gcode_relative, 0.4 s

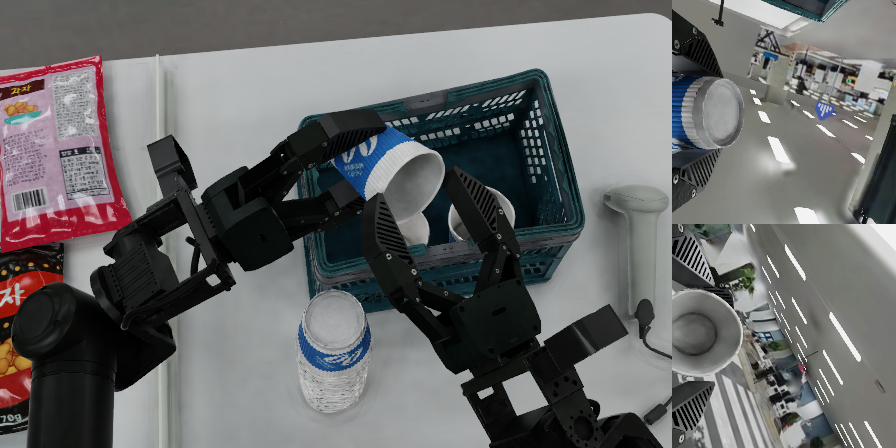R 466 -89 362, 92 35 15, 38 -82 -42, 85. L 512 -76 342, 38 -91 16, 23 27 94, 62. Camera 132 6 1170, 34 -3 -94, -9 -100 0

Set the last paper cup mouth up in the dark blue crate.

T1 G91 G1 X2.7 Y1.4 Z-0.3 A0.0 B-0.1 C-0.2 S76.8
T2 G91 G1 X0.2 Y0.1 Z-0.4 A0.0 B0.0 C0.0 S59.5
